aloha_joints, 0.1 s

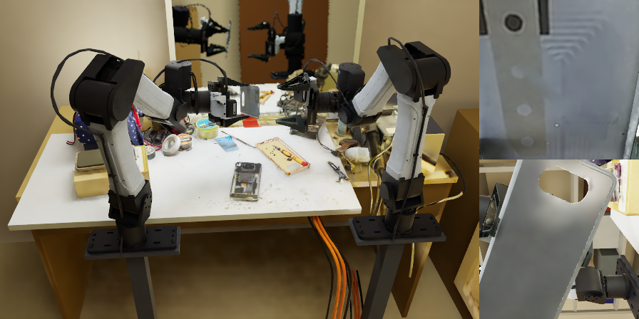R joints 15 96 35 60 -75 90, 281 -64 207, -1 100 0, -2 0 -100, 97. L joints -25 82 35 35 52 76, 279 34 222, 21 -97 -12, -41 2 -91, 78. Camera -772 121 788, 81 -6 -58, -7 -100 0
[-0.439, 1.427, 0.619, 0.616, 0.912, 1.324, 0.79, 0.264, 1.673, 0.611, 1.042, -1.308, 1.569, 0.99]

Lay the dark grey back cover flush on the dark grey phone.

[-0.460, 1.565, 0.582, 0.862, 1.044, 1.497, 0.69, 0.278, 1.692, 0.634, 1.037, -1.280, 1.573, 0.99]
